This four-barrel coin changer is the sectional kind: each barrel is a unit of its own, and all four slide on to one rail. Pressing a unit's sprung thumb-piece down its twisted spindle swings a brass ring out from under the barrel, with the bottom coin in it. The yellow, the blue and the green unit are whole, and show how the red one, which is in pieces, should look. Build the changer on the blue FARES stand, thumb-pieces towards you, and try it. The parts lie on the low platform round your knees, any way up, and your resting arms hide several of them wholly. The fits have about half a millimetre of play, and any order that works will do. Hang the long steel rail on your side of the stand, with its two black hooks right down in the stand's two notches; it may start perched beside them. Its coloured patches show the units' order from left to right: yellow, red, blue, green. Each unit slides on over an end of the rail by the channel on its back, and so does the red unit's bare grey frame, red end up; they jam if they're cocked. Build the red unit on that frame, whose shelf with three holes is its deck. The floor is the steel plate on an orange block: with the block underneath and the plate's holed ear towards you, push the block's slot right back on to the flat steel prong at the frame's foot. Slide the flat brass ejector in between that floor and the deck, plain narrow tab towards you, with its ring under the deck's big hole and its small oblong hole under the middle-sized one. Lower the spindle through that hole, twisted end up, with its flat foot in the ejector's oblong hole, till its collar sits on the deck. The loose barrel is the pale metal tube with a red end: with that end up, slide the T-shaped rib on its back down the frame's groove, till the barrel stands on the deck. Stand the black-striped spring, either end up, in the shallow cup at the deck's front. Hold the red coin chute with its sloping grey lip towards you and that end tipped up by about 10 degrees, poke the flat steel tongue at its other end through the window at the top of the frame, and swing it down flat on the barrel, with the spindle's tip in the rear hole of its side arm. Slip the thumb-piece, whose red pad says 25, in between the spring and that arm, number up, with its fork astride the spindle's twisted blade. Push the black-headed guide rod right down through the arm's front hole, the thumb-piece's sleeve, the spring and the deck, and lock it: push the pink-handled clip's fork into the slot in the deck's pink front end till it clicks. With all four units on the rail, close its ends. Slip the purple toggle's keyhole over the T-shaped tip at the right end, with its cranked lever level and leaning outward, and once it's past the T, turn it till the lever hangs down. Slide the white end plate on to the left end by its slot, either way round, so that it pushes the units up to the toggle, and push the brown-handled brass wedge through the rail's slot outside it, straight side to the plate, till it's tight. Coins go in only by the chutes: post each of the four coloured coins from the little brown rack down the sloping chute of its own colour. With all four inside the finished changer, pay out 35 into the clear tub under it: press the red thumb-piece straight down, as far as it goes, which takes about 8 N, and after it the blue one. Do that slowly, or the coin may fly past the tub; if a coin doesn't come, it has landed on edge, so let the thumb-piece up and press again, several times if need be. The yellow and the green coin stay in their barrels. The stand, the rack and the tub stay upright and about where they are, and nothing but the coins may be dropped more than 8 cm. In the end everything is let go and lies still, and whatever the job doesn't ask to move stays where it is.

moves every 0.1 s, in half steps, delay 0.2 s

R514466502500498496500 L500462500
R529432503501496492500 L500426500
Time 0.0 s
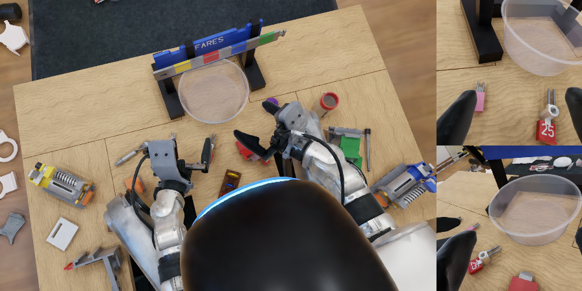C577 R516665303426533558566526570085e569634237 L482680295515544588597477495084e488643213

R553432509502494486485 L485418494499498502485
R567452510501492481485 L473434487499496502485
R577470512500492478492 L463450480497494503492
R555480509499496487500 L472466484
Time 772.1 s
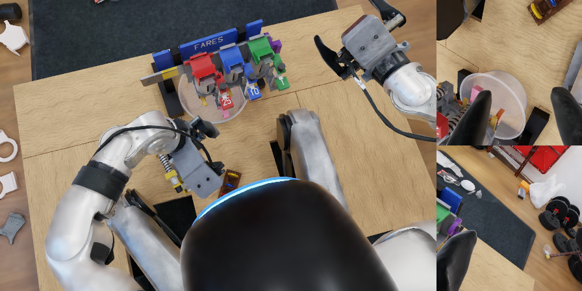C577 R549618331458527587568447550085e589577263 L493661289541590515425543450056e454611245

L503492508502494490500e497502497
L515490506503492482500e498504495
L534486505503490471500e499508493
L553480502501488460500e499514491
L568472502502486449500e500518489
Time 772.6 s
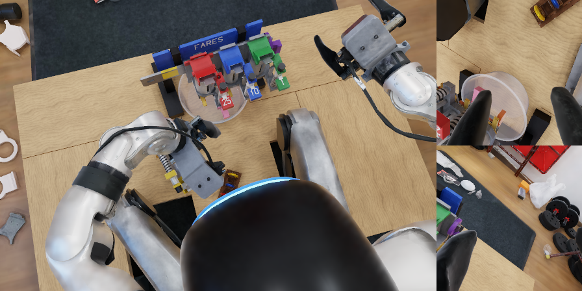C577 R549618331458527587568447550085e589577263 L496661289546587516428547450056e455612244

L582460501500482437500e501522487
L586448505498478430500e502524486
L585436509497472423500e502526484
L577426512495466418500e504528480
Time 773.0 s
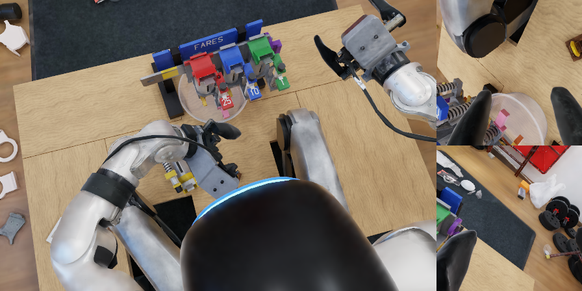C577 R549618331458527587568447550085e589577263 L511656288572567520453568443056e455616242

L566420518492460415500e503530477
L550416525488454413500e505530476
L530418532483448415500e506530474
L508424538478442417500e506532470
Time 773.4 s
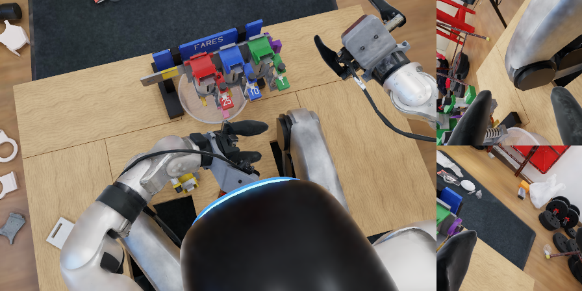C577 R549618331458527587568447550085e589577263 L524645289589529535502575434056e456622238

L492436542474438420500e508532469
L471452544470434425500e509530467
L454472544463432431500e509528467
L444496537459432438500e510526465
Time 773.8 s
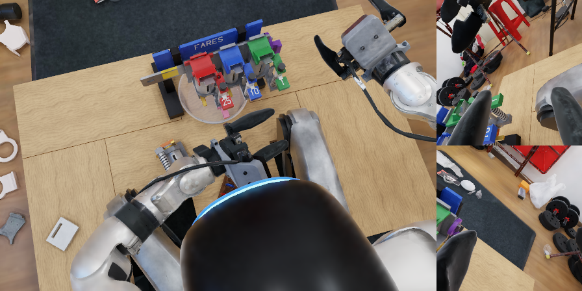C577 R549618331458527587568447550085e589577263 L524636294578499562554550433056e458627233

L438516531455432445500e510524465
L436534519452434452500e510522465
L438548505451438461500e510520465
L442560494450444469500e510518465
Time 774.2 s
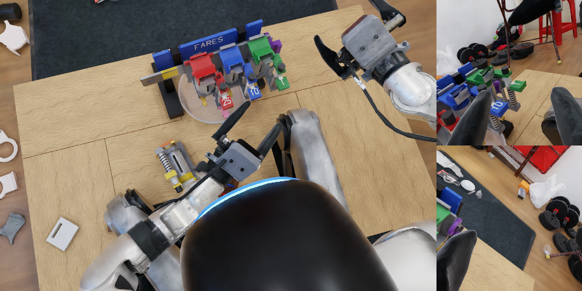C577 R549618331458527587568447550085e589577263 L517638297552498585584517449056e460631228

L446564484450448473500e511516468
L453564477453454478500e510514470
L460560471457460484500e509512473
L465556469461466489500e508510475
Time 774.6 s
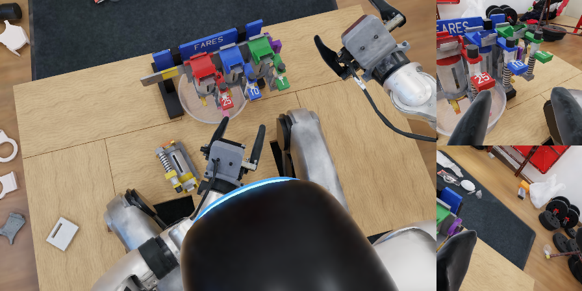C577 R549618331458527587568447550085e589577263 L510649294527518595596490475056e462634223

L471548471469472492500e506508479
L476538475476478495500e505506483
L482526482484484498500e503504486
L486516488490490498500e502502490
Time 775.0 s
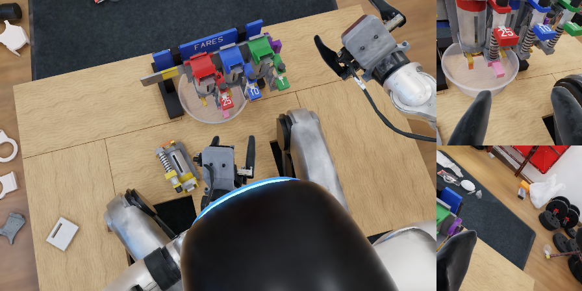C577 R549618331458527587568447550085e589577263 L506656290514534593598482492056e463635220

L488510493494492500500
L487508495496494500500
L487510495496494500500
L487508495496494500500
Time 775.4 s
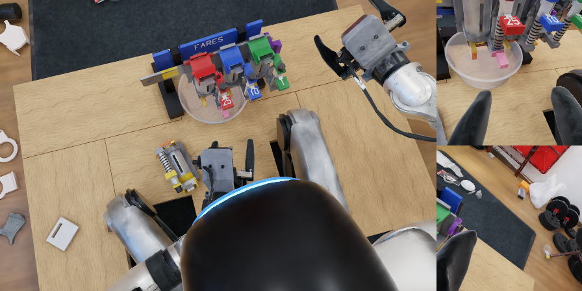C577 R549618331458527587568447550085e589577263 L506657289513537592598481494056e463635220

L486508497496492500500
L486508497497492501500
L486508497497492501500
L486508497497494501500
